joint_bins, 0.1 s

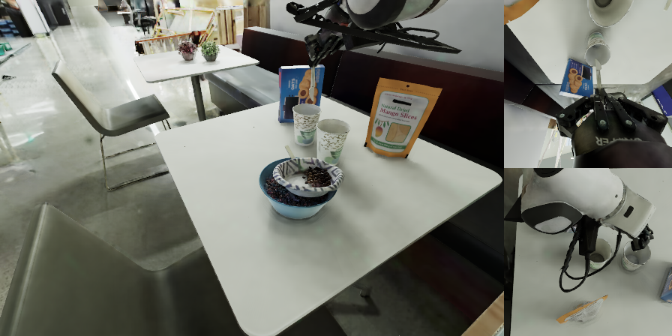R joints -17 9 12 -134 -6 180 2, 660 -41 252, 60 -3 -80, 3 100 -1, 10. Camera 121 441 422, 71 -37 -60, -48 -88 -4

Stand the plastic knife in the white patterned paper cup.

128 128 128 128 128 128 128 0
